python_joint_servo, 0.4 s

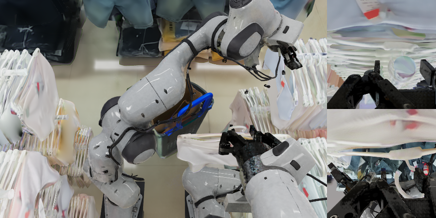R joints -7 -80 -2 -100 4 72 -7, 23 -196 1382, 79 1 -61, -1 100 -1, 46. L joints -39 8 -19 -70 -20 115 29, 334 -429 1279, 5 -69 -73, 100 7 0, 63. Camera -256 -22 1996, 48 3 -88, 3 -100 -1
right.servo_j([-0.119, -1.398, -0.041, -1.750, 0.074, 1.264, -0.130])
right.gripper.move(0.046)
left.servo_j([-0.677, 0.131, -0.334, -1.215, -0.340, 2.006, 0.512])
left.gripper.move(0.063)

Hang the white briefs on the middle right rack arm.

right.gripper.move(0.006)
left.servo_j([-0.667, 0.102, -0.327, -1.243, -0.364, 2.001, 0.529])
left.gripper.move(0.066)
